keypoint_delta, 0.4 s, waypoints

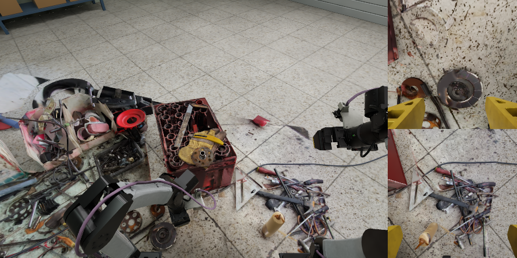R 433 518 406, 0 88 48, 100 0 0, 94. L -69 830 305, 8 100 6, 32 3 -95, 54. Camera 1007, -1 74 67, 100 2 0

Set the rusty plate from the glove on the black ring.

R500500500 L574379585542495527487499505
